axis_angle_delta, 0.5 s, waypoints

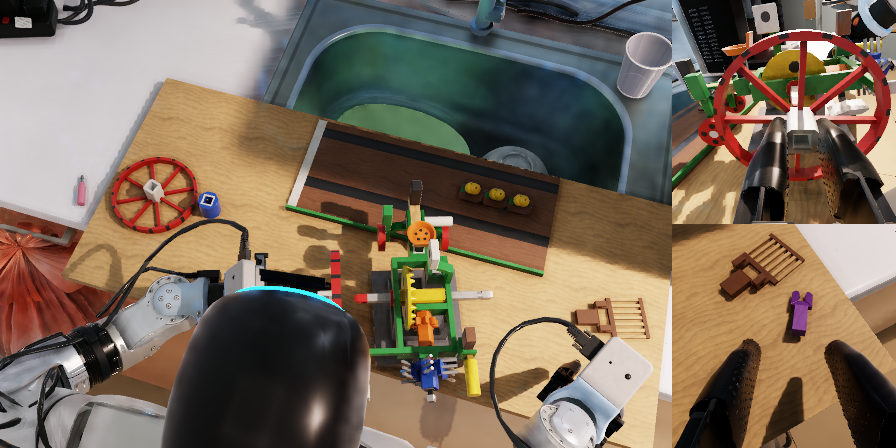R 183 -294 61, 61 -42 -67, -57 -82 -1, 44. L 221 14 89, 20 -98 0, -97 -19 -13, 18. Camera -90 -50 860, 47 8 -88, 16 -99 0

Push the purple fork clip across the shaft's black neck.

right position: -0.4 -0.1 -0.3; rotation: 0.01 0.96 -0.29 1.0; gripper: 4.5
left position: 0.0 0.0 -0.1; rotation: 0.85 -0.48 -0.23 0.5; gripper: 0.0
